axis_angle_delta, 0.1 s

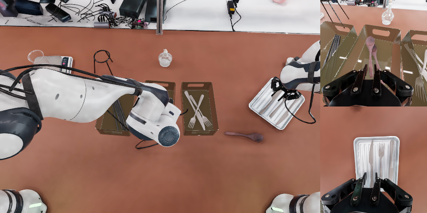R 510 -574 71, 0 0 -100, -70 -72 0, 33. L 408 7 39, 58 12 -81, 20 -98 0, 27. Camera -5 5 961, 45 -1 -89, 1 -100 2

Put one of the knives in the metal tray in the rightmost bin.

right position: 0.0 0.0 -0.8; rotation: -0.25 -0.78 0.57 0.7; gripper: 3.2
left position: -0.1 0.2 1.1; gripper: 2.7
